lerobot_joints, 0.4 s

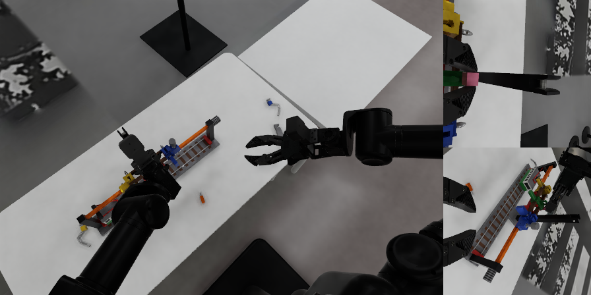R joints 130 -74 -103 -135 -76 10 6, 412 -274 268, 65 50 -57, 61 -79 -1, 26. L joints -88 12 -112 -77 134 0 55, 653 -24 216, 72 -4 -70, -5 -100 0, 17. Camera 242 6 1053, 28 -27 -92, -69 -72 0
{"right_j1.pos": 129.8, "right_j2.pos": -73.7, "right_j3.pos": -103.2, "right_j4.pos": -134.9, "right_j5.pos": -75.9, "right_j6.pos": 9.6, "right_j7.pos": 5.9, "right_grip.pos": 31, "left_j1.pos": -88.3, "left_j2.pos": 11.9, "left_j3.pos": -112.2, "left_j4.pos": -77.2, "left_j5.pos": 133.6, "left_j6.pos": 0.4, "left_j7.pos": 54.9, "left_grip.pos": 20}

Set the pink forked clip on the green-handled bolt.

{"right_j1.pos": 129.8, "right_j2.pos": -73.7, "right_j3.pos": -103.2, "right_j4.pos": -134.9, "right_j5.pos": -75.9, "right_j6.pos": 9.6, "right_j7.pos": 5.9, "right_grip.pos": 32, "left_j1.pos": -86.7, "left_j2.pos": 12.0, "left_j3.pos": -112.7, "left_j4.pos": -77.5, "left_j5.pos": 132.0, "left_j6.pos": -1.8, "left_j7.pos": 54.1, "left_grip.pos": 0}
